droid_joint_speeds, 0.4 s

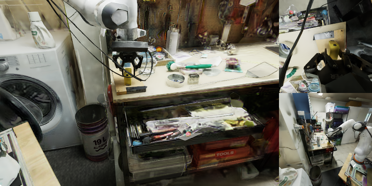R joints -25 13 26 -115 -4 127 -46, 593 6 63, 0 1 -100, -76 65 1, 51. Camera 154 -569 416, 56 63 -54, 75 -66 -1

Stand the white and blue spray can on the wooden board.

[0.03, 0.00, -0.03, 0.00, -0.01, 0.00, 0.01, 0.32]
